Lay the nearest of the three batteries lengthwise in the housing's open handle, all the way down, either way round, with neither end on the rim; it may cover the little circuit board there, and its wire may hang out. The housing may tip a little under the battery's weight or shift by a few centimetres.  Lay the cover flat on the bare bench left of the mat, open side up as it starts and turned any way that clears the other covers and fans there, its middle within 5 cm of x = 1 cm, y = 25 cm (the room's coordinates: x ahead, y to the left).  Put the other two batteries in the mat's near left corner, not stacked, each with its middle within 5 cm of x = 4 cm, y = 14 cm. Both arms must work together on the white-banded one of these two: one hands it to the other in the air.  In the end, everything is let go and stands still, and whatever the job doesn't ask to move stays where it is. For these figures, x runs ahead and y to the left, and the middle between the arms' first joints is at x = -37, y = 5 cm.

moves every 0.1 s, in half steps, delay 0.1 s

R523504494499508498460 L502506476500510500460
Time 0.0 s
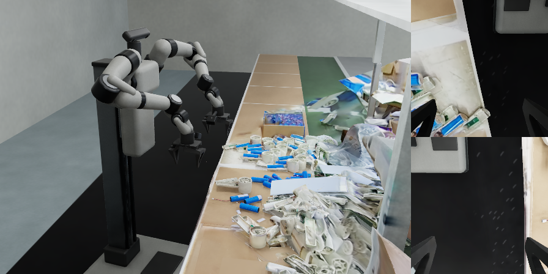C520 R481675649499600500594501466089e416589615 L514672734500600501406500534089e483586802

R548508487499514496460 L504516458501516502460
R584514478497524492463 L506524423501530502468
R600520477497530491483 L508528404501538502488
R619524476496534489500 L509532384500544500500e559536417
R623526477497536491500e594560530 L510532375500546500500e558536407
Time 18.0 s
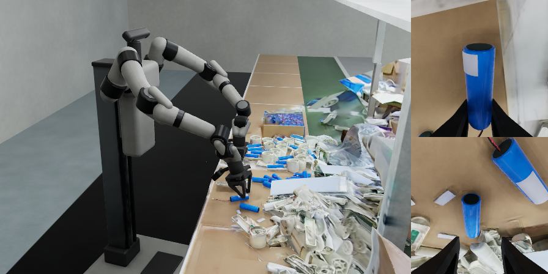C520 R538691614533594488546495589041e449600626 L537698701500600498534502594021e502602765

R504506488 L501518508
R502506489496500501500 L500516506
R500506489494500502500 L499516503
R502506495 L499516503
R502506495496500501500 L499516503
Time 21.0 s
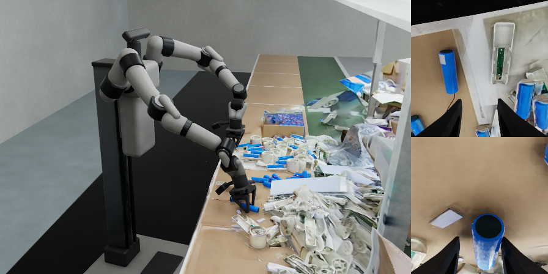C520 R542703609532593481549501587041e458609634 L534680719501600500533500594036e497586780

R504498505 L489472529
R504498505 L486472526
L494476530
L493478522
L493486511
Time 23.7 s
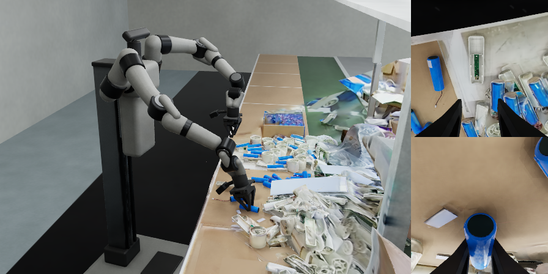C520 R542703610532593482548500588021e457608634 L531672728500600500534500594036e491578788

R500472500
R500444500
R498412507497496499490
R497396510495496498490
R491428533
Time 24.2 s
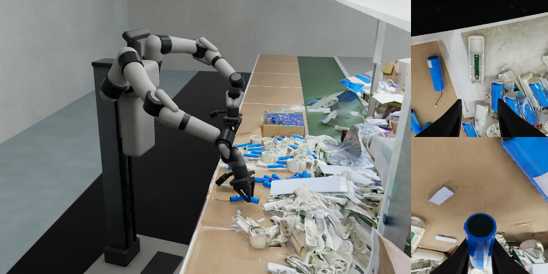C520 R542690614533593484545499589021e454602630 L531672728500600500534500594036e491578788

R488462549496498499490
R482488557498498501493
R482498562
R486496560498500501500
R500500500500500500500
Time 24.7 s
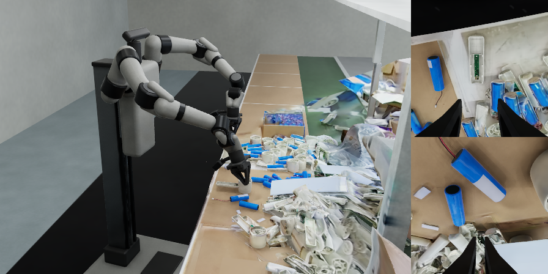C520 R539684630534593484543500590008e448596626 L531672728500600500534500594036e491578788

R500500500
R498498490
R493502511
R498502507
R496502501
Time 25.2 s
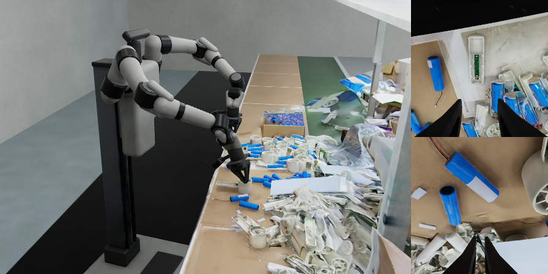C520 R539684629534593485543499590008e448595626 L531672728500600500534500594036e491578788

R496502501
R495518481498502501534
R495534457496502501534
R497550446498502501520
R498552454501502502500
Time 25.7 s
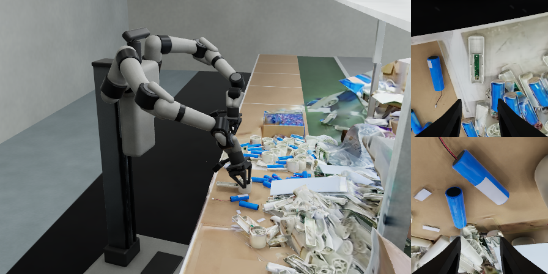C520 R539689622533593482545501589041e449598627 L531672728500600500534500594036e491578788

R501544468
R508538487
R511532494
R508530499
R504524501
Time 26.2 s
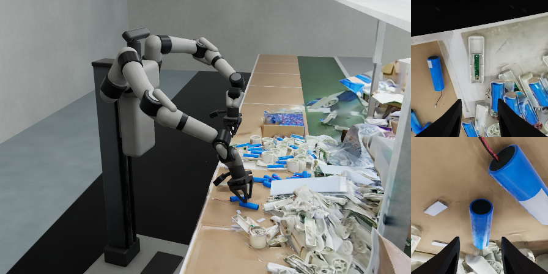C520 R540698616533593482545501589041e453604629 L531672728500600500534500594036e491578788

R504520501
R503512501
R503510503
R505510502
R504512501
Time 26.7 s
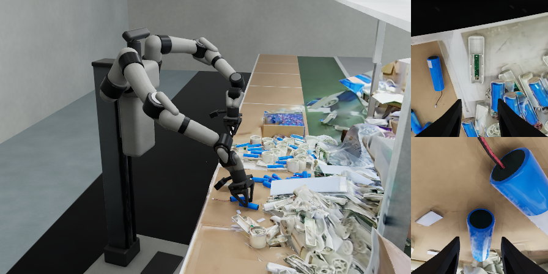C520 R541701615533593482545501589041e455606631 L531672728500600500534500594036e491578788

R503512501
R503512503
R503510503
R502506506
R501502504
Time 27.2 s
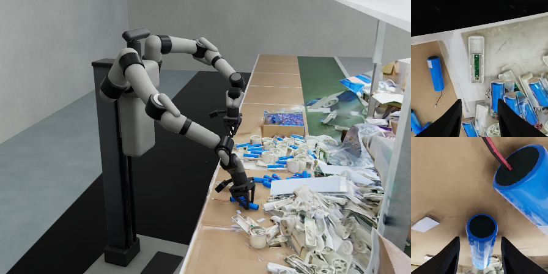C520 R542703615533593482545501589041e456608633 L531672728500600500534500594036e491578788

hold
hold
hold
hold
R500502500500500500469
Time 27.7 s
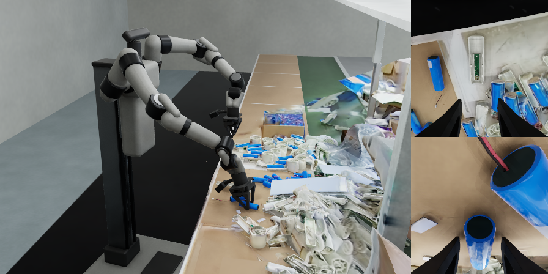C520 R542703615533593483545501589041e457608633 L531672728500600500534500594036e491578788

R500502500500500500469
R500500500500500500482
R498500501500500500490
R499500503500500500490
R499500498498502501490
R500472500
R499442498
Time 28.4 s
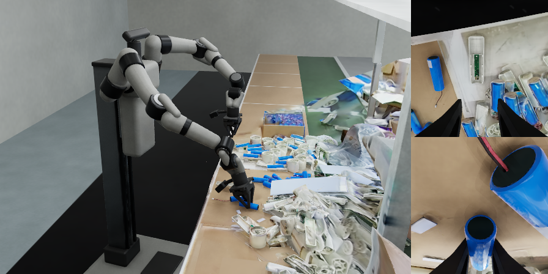C520 R541703616532593483545501589021e456606632 L531672728500600500534500594036e491578788

R502406499499498498490
R504386494497498497490
R497412520
R490446544498498501490
R487470552
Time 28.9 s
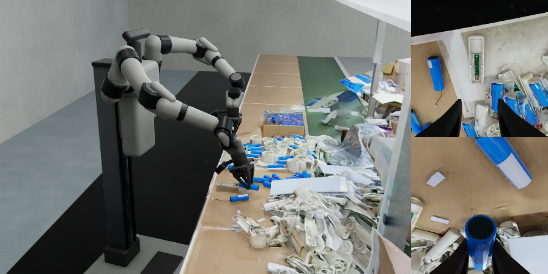C520 R541683622533593484543500590021e450595627 L531672728500600500534500594036e491578788

R487482558498498501490
R489488559
R488492562
R486496567500498500490
R487496564
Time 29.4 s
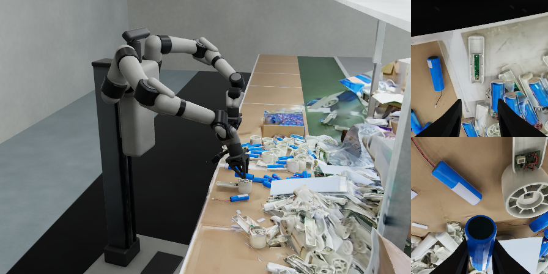C520 R538682640533593485541500591021e448593626 L531672728500600500534500594036e491578788

R489496564
R488496566498498501490
R486496569
R490496572
R490496574499498498490
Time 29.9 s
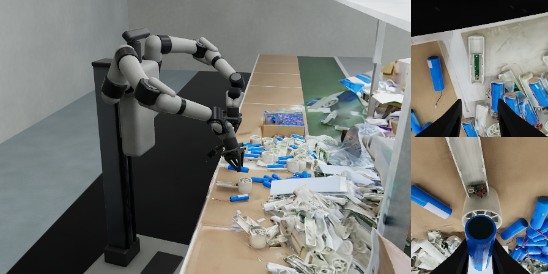C520 R535681656533593485540501592021e449593627 L531672728500600500534500594036e491578788

R489496574
R486498573
R488498572500498500490
R486498573
R486500573501498502490
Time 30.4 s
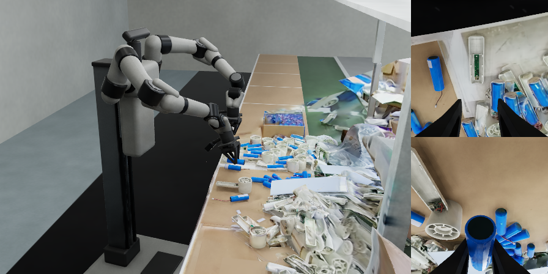C520 R532681673535592485538501592021e452595630 L531672728500600500534500594036e491578788

R485504576
R483508576501496502490
R482510574
R487532558
R490554544498498501490
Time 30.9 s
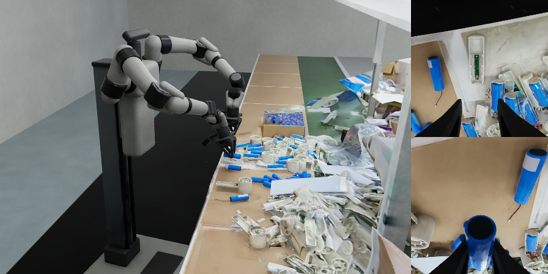C520 R529683691535593488536499593021e457599634 L531672728500600500534500594036e491578788

R488564532
R493538517
R499528509
R504530501499498498490
R500536500
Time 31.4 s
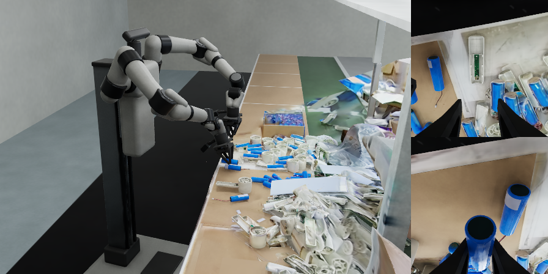C520 R529694695535593486535501594021e460606638 L531672728500600500534500594036e491578788

R494532502
R498524505
R501512502
R499512503
R501512502
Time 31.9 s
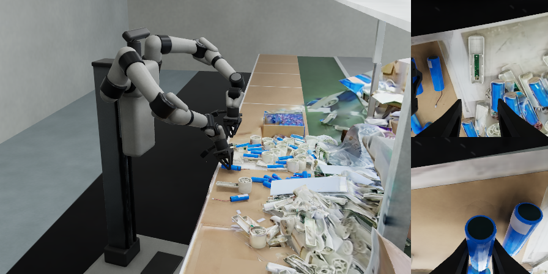C520 R528699695535593487534501594021e460609640 L531672728500600500534500594036e491578788

R499512503
R499512503
R501512502
R500512500
R498510501
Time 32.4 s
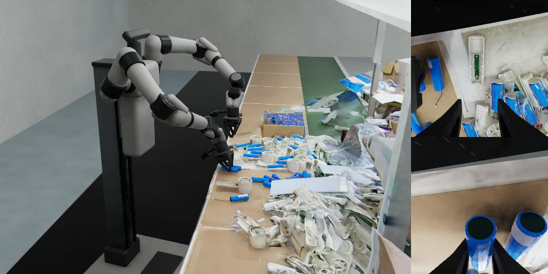C520 R528702695535593487534501594021e460610640 L531672728500600500534500594036e491578788

R499504503
hold
hold
hold
hold
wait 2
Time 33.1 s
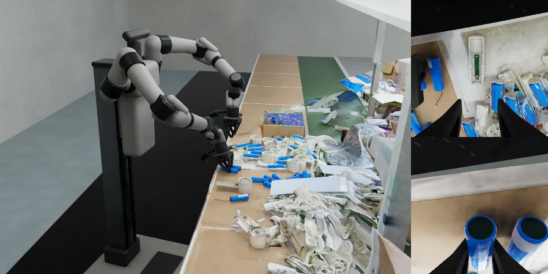C520 R528702695535593487534501594021e460611641 L531672728500600500534500594036e491578788

R500500500502500499514
R500500500502500499513
R499500498500500500510
hold
hold
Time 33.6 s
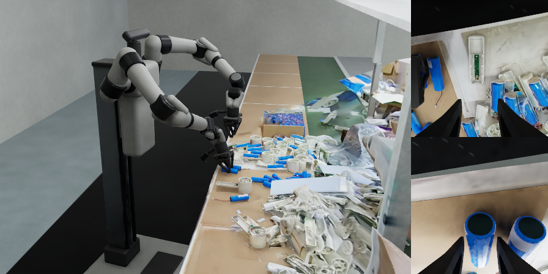C520 R528702696535593487534500594032e460609640 L531672728500600500534500594036e491578788

hold
R499474498499496503500
R499448496499494503500
R504428463494478506500
R510422426491466510500
R515450382489466510500
R515478359488468509500
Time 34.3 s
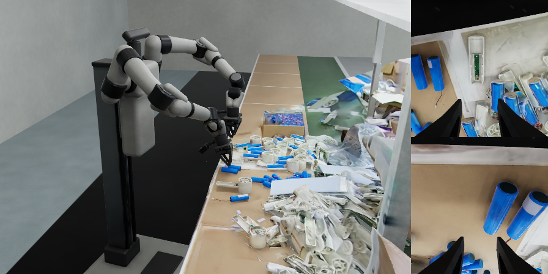C520 R528689685531595491511506599032e458598636 L531672728500600500534500594036e491578788

R510498350488468509500
R505498354489468510500
R508496357488470509500
R510498362488468507500
R507504378489472506500
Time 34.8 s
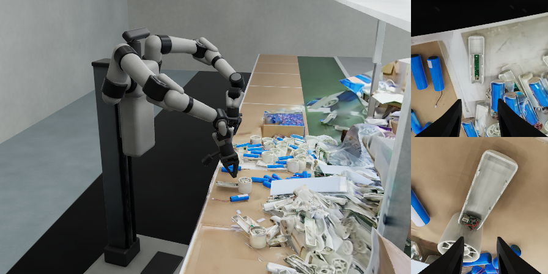C520 R530690649527596490481516597032e455591633 L531672728500600500534500594036e491578788

R503508395491476505500
R498510424493482505500
R502508446494486502500
R504504482498492501500
R501504504
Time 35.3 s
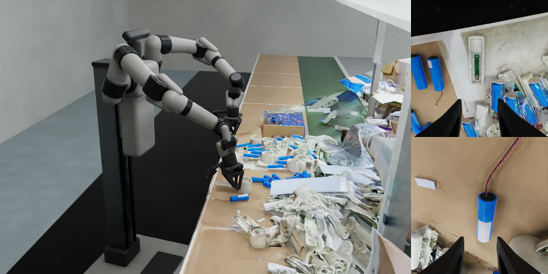C520 R531691629526595486466522591032e455591633 L531672728500600500534500594036e491578788

R500502506
R499502504
R498502505
R499502504
hold
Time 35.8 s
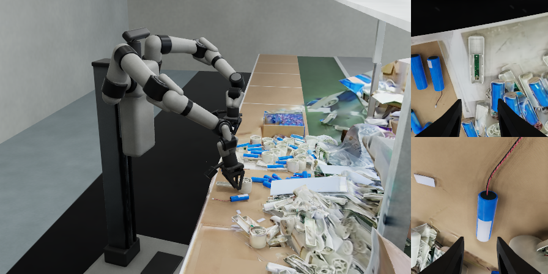C520 R531691630526596487466522591032e455591634 L531672728500600500534500594036e491578788

hold
hold
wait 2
R503514501500508500506
R505528502500514500506
R507534502500508500500
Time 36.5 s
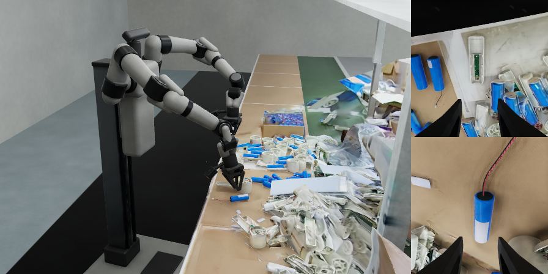C520 R531694631526596487470521593037e456593634 L531672728500600500534500594036e491578788

R507530502
R508522497
R509516501
R509514501
R507506502
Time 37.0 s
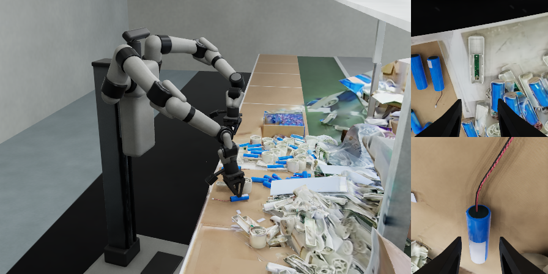C520 R532700631524596487471520594037e458597636 L531672728500600500534500594036e491578788

R506504500
R506506500
R508510499
R506510500
R506508500
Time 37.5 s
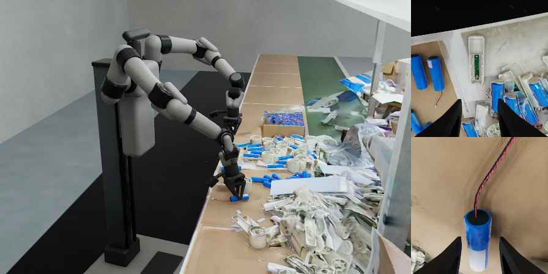C520 R533702630524596487471520594037e459599637 L531672728500600500534500594036e491578788

R506502500
R504498501
R504498501
R504498501
R504498499
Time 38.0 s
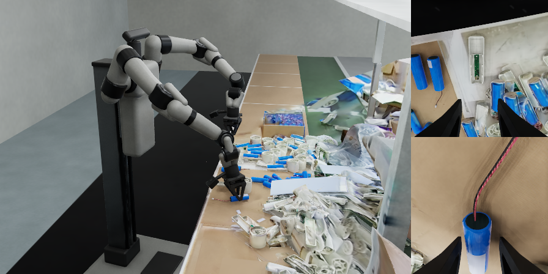C520 R533702630525596487471520594037e460600638 L531672728500600500534500594036e491578788

hold
hold
R502500499499500498472
R500500500497500499472
R499500498498502501485
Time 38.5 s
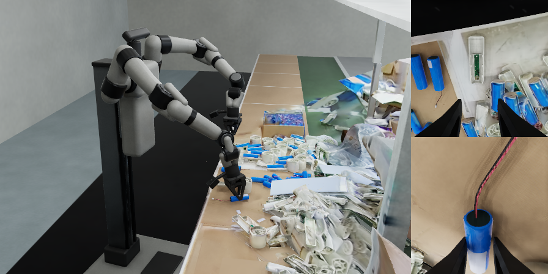C520 R534702630526596487471521593020e460600638 L531672728500600500534500594036e491578788

R499500498498502501491
R499500498500500500491
R500500500500500500491
R498474501503504501490
R500450500503508501490
R499416503506522500490
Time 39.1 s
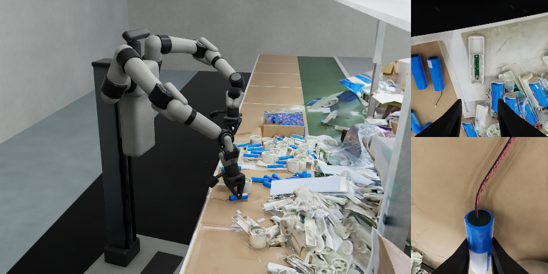C520 R532699632524596488473519594020e458597636 L531672728500600500534500594036e491578788

R498396505511534500490
R475420543515542501490
R456452573517546500490
R445500584517538500490
R452526566513534500490
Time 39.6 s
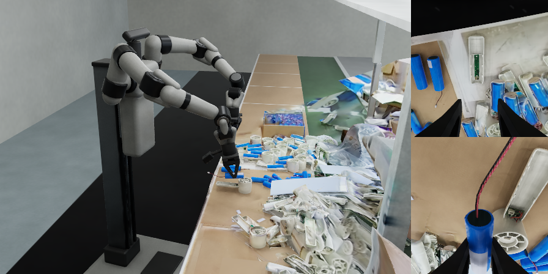C520 R526684647520598495506504600020e452587630 L531672728500600500534500594036e491578788

R465534538506526500490
R473536525506518500490
R487520511503508501490
R492508503
hold
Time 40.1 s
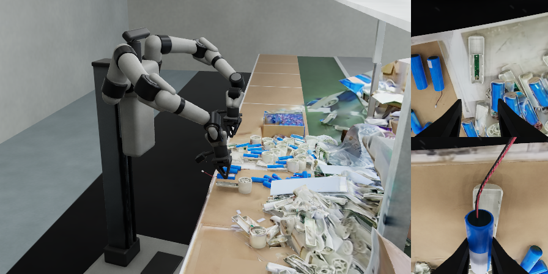C520 R521690653520598496520500598020e448589628 L531672728500600500534500594036e491578788

hold
hold
R503512503500502500490
R507522508
R509526512500504500490
R507522512
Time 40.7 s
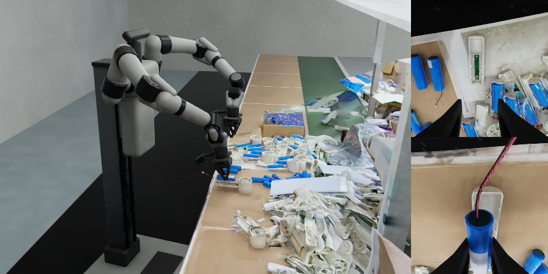C520 R521693654519598495521500598020e449591628 L531672728500600500534500594036e491578788

R509512507
R508510504
R505510502
R504512501
R504512501
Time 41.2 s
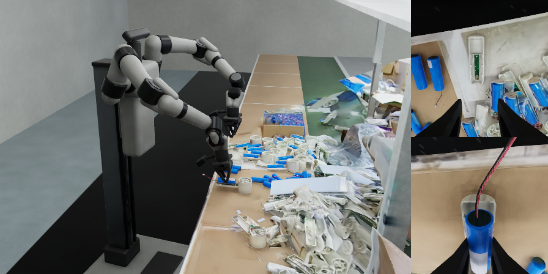C520 R522696655518598495522501598020e451593629 L531672728500600500534500594036e491578788

R504510501
R503508503
R503504503
R503502503
R503500503
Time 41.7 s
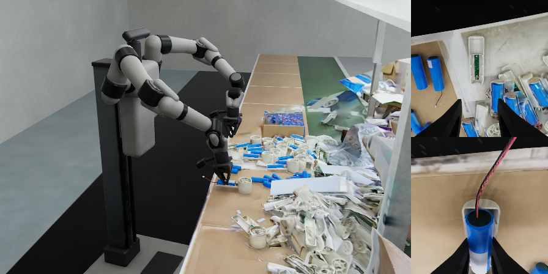C520 R522697654519598495522501597020e451594629 L531672728500600500534500594036e491578788

R503500503
R505500502
R503500503
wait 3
R501500502500500500519
R501500502500500500519
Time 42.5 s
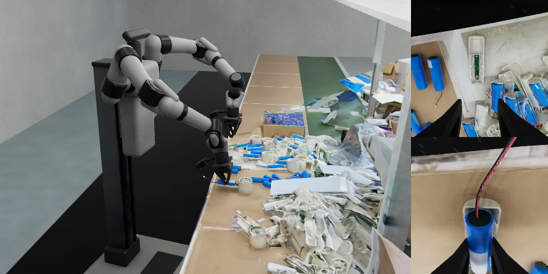C520 R522697655519598495522500597023e451595629 L531672728500600500534500594036e491578788

R500500500500500500515
hold
hold
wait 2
R499478498
R500456500
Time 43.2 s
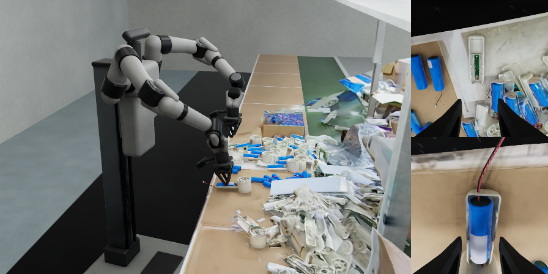C520 R522697655519598495522500598037e451593629 L531672728500600500534500594036e491578788

R501430497
R502418495
R502430493
R502446493
R498474494
